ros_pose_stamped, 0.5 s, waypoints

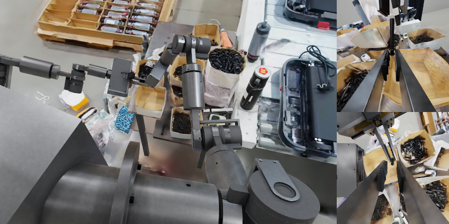R 525 0 187, 9 41 -91, 100 -3 8, 17. L 529 34 127, 37 -86 -35, -93 -31 -22, 9. Camera -103 -368 1079, 48 22 -85, 42 -91 -1
right_pose: {position: {x: 0.5252, y: 0.0001, z: 0.1873}, orientation: {x: -0.696, y: -0.685, z: -0.180, w: 0.118}}
right_gripper: {position: 0.0166}
left_pose: {position: {x: 0.5295, y: 0.0343, z: 0.1265}, orientation: {x: 0.628, y: -0.530, z: 0.509, w: 0.255}}
left_gripper: {position: 0.0089}

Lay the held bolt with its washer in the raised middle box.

right_pose: {position: {x: 0.4838, y: -0.1855, z: 0.2307}, orientation: {x: -0.782, y: -0.609, z: 0.056, w: 0.120}}
right_gripper: {position: 0.0172}
left_pose: {position: {x: 0.5294, y: 0.0343, z: 0.1266}, orientation: {x: 0.627, y: -0.531, z: 0.510, w: 0.255}}
left_gripper: {position: 0.0045}
